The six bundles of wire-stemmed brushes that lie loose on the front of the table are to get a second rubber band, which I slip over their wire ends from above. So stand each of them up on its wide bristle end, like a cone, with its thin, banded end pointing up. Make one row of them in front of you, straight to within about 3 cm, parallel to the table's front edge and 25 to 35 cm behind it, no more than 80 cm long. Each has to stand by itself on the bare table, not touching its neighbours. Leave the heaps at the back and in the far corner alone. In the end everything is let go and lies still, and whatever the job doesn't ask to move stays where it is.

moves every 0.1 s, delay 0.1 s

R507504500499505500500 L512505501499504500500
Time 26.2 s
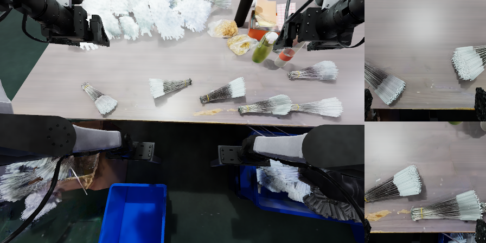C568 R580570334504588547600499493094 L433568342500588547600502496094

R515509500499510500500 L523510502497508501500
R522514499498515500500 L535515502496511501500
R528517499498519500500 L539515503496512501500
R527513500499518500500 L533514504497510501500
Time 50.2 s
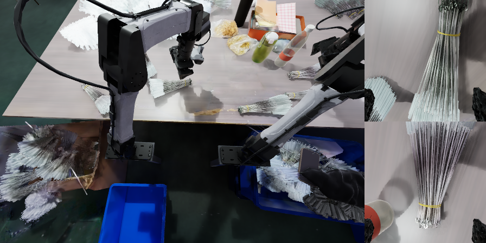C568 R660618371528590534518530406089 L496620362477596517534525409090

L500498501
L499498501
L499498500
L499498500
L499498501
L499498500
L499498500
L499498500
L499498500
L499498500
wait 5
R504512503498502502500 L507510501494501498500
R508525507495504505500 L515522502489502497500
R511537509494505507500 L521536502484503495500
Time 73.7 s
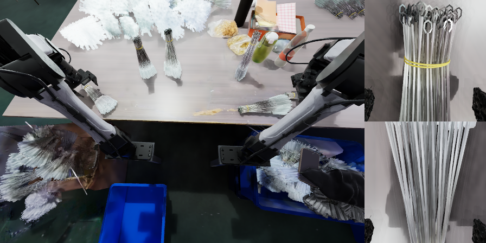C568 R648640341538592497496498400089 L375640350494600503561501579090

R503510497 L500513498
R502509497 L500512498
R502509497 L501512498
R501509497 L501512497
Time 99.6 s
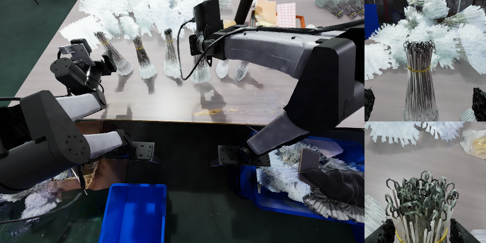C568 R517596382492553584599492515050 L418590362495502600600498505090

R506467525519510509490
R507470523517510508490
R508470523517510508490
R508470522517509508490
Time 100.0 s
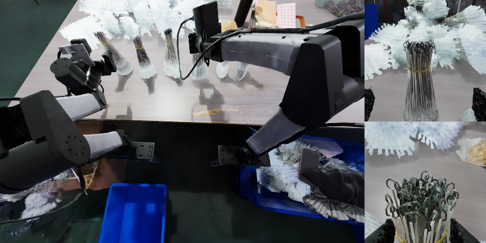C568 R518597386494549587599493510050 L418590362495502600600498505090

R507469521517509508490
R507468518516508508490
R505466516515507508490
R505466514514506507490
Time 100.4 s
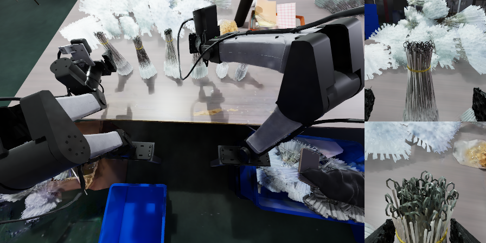C568 R518597387496547588599494508050 L418590362495502600600498505090

R505466513514506507490
R505467513514506507490
R505467512513506507490
R504469511512505506490
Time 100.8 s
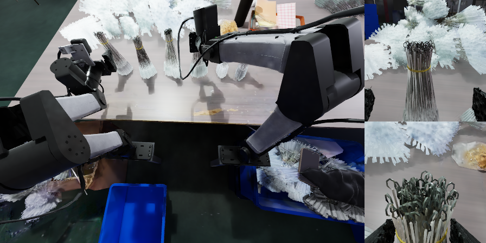C568 R519596388497544590600495506050 L418590362495502600600498505090

R502473509510504505490
R499477507509502504490
R498480505507501504490
R497485504505500503490
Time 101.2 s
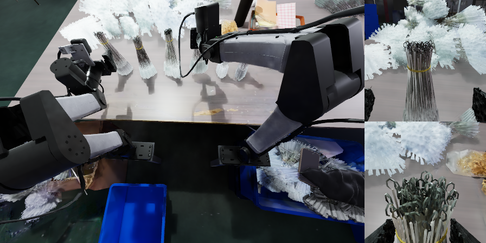C568 R520592390499538593600498502050 L418590362495502600600498505090

R497489502503499502490
R498491501
R498493500
R498494500
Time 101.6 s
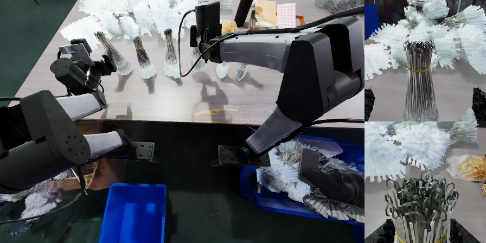C568 R520590391499536593600499502050 L418590362495502600600498505090

R498494500
R498494500
R498496500
R499498499
hold
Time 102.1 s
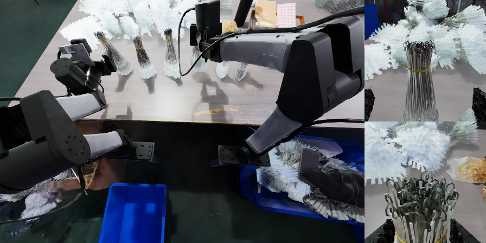C568 R520589391499536593600499502050 L418590362495502600600498505090

hold
hold
hold
hold
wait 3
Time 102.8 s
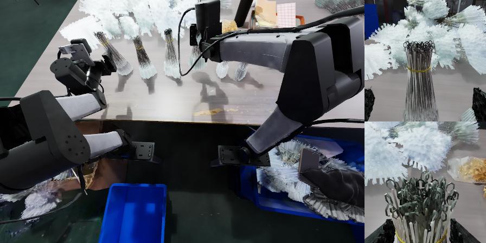C568 R519589391498536593600500502050 L418590362495502600600498505090

hold
hold
R501502499
R500503499
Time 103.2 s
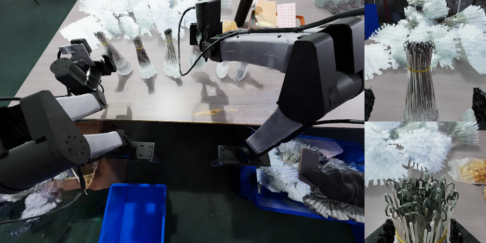C568 R519589391498535594600500502050 L418590362495502600600498505090

R500503500
R500513500
R501524500
R500533500
R500541500
R499539501
R498535503
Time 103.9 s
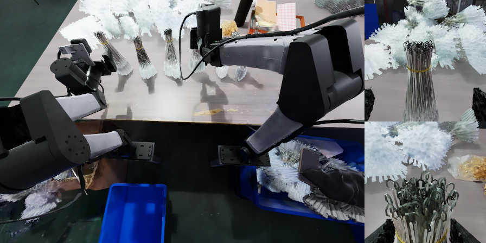C568 R520593390498534594600500502050 L418590362495502600600498505090

R498531503
R498528503
R499526503
R499526502497500498490
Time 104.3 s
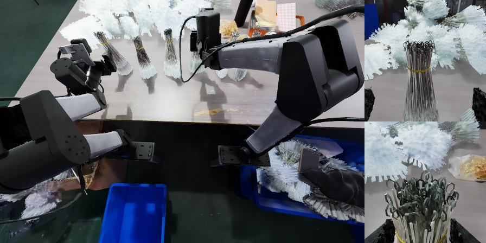C568 R520594390497532595600501502050 L418590362495502600600498505090

R499528502496500498490
R499529501496500498490
R499526501496500498540
R500516500497500498540
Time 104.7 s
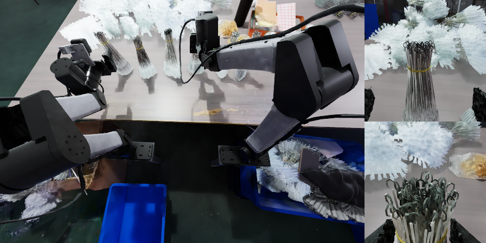C568 R520600391498535594600500502071 L418590362495502600600498505090

R500504500500500499534
R500505499
R501508498497500498500
R501509497496500498500
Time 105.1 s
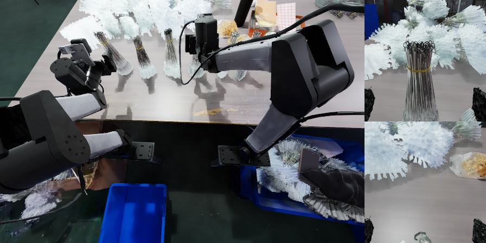C568 R519599391497532595600501502089 L418590362495502600600498505090

R501509497496500498500
R501496494497501498500
R501483491497501498500
R503464502
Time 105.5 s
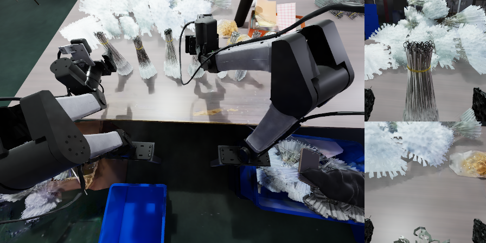C568 R520601390498537593600499502089 L418590362495502600600498505090

R504441515501503500500
R502423517504504501500
R503427510503504501500
R505458485499503499500
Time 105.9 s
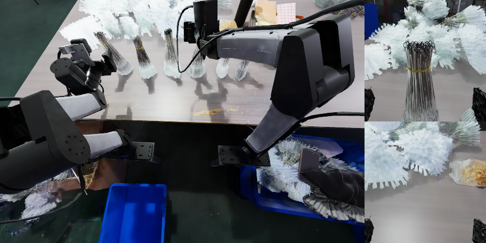C568 R518583396498534594600501502089 L418590362495502600600498505090

R505479465496502498500
R504486457497502498500
R503486450
R504486451
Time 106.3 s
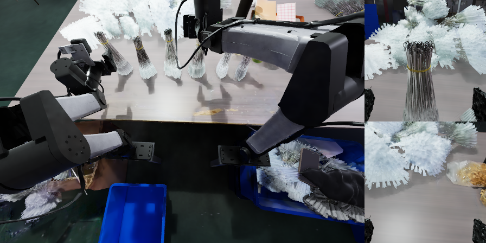C568 R517581387498537593600498503089 L418590362495502600600498505090

R508487454500503501500
R509486468501503502500
R510485473502503502500
R511488476502504502500
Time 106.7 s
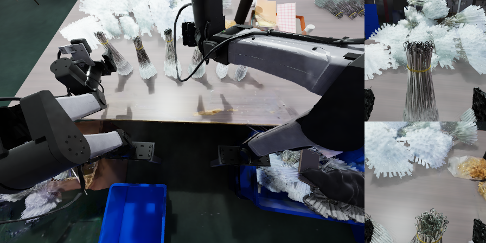C568 R518580375497538593600497504089 L418590362495502600600498505090

R510489475502503502500
R510487477502503502500
R510486480502503503500
R509488482502503502500
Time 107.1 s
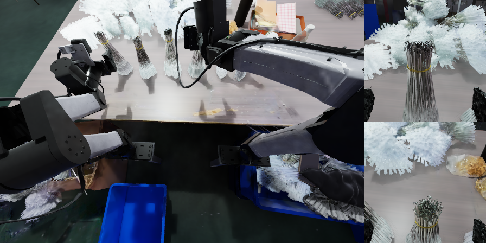C568 R519579370497537593600497504089 L418590362495502600600498505090

R508489483502503502500
R508491483502503502500
R509490484502503502500
R509489485502503502500
